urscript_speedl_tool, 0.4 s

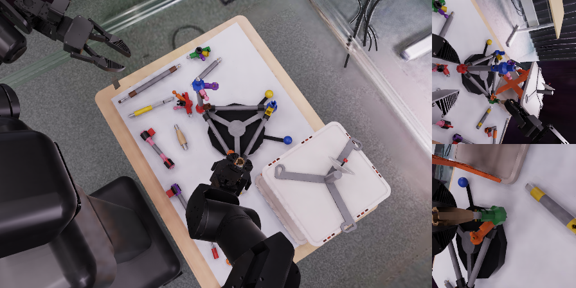R 67 960 198, 28 81 51, -87 0 49, 22. L -237 832 434, 84 45 -31, -34 0 -94, 34. Camera 1102, 0 97 25, 100 0 0

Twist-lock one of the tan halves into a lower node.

speedl(in_tool([0.011, 0.000, 0.016, 0.00, 0.00, 0.00]), a=5) # right
rq_move(255) # right
speedl(in_tool([0.000, 0.000, 0.000, 0.00, 0.00, 0.00]), a=5) # left
rq_move(162) # left
